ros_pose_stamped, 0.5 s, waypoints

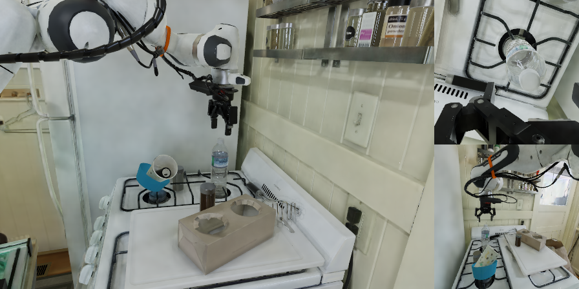R 688 267 242, -1 0 -100, -9 100 0, 86. Camera 253 -545 510, 44 84 -32, 89 -45 5
pose: {position: {x: 0.6884, y: 0.2673, z: 0.2423}, orientation: {x: 0.045, y: -0.999, z: -0.001, w: 0.003}}
gripper: {position: 0.0861}

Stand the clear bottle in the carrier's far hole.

pose: {position: {x: 0.6926, y: 0.2693, z: 0.1622}, orientation: {x: 0.046, y: -0.999, z: -0.002, w: 0.002}}
gripper: {position: 0.0862}
